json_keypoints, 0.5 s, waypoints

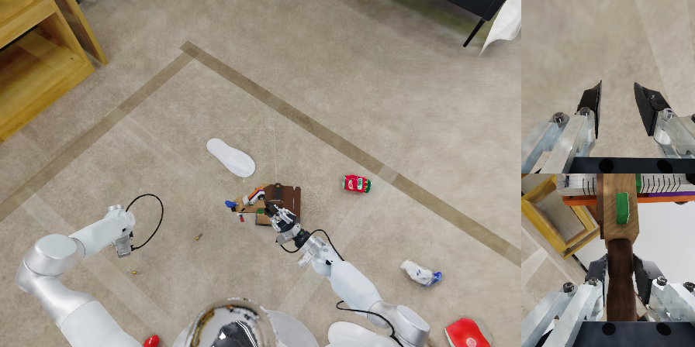R 510 -73 360, 63 72 29, 25 -53 81, 24. L 437 509 105, 1 29 -96, -35 90 27, 32. Camera 80 -30 1531, 43 -2 -90, -1 -100 2
{"right": {"points": [434.5, -159.2, 325.8, 504.8, -61.0, 342.4, 515.5, -84.3, 377.7]}, "left": {"points": [435.4, 474.0, 220.2, 428.2, 532.4, 112.5, 446.2, 485.6, 98.5]}}

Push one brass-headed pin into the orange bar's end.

{"right": {"points": [434.6, -159.2, 325.7, 507.8, -67.3, 351.9, 512.7, -78.0, 368.0]}, "left": {"points": [385.3, 510.0, 195.5, 345.1, 527.4, 80.7, 384.1, 492.6, 73.9]}}
